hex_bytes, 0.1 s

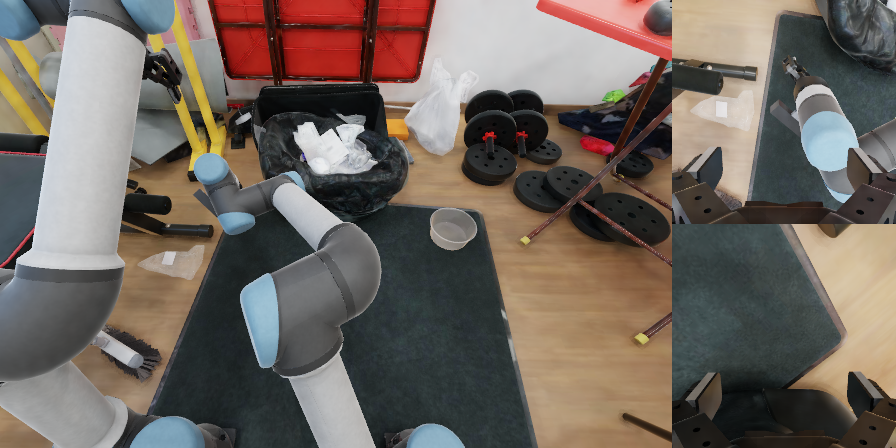R -307 764 727, -5 88 47, -74 -35 57, 85. L -362 350 611, 2 98 17, 100 -3 5, 85. Camera 953, 0 77 64, 100 -1 0

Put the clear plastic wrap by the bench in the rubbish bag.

84480180C8007FC7C4000800800800800800800000
